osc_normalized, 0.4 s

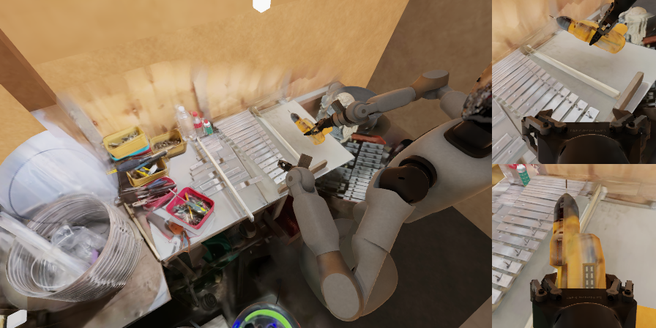R 535 23 152, 56 32 -77, 39 -92 -9, 77. L 359 270 206, 59 -43 -68, -71 -68 -19, 102. Camera -75 755 1079, 51 -28 -81, -49 -87 -1

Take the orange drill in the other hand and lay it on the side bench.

[0.062, 0.277, 0.085, 0.128, -0.304, 0.297, 0.27, 0.193, -0.216, 0.145, 0.180, 0.000, -0.403, -1.00]
